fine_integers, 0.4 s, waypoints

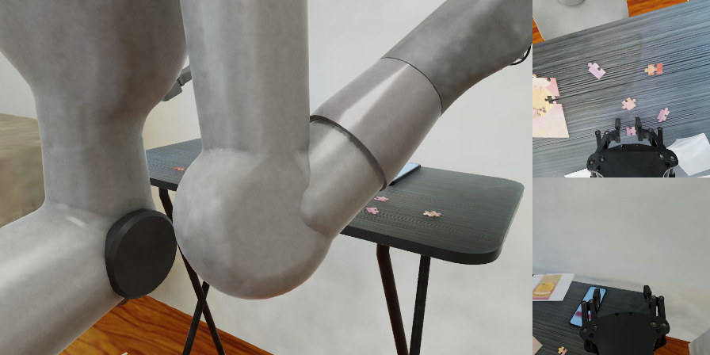R 459 -315 232, 92 28 -26, 29 -96 -2, 70. L 390 145 35, 1 0 -100, 18 98 0, 24. Camera -292 -451 238, 78 56 -28, 58 -82 0
45856,-31451,23212,-23267,-3198,-17800,7040,38964,14506,3484,2800,31207,-28,2363

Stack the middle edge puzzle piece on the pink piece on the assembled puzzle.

45856,-31451,23212,-23267,-3198,-17800,7040,40576,20885,2218,7835,30346,2,2277
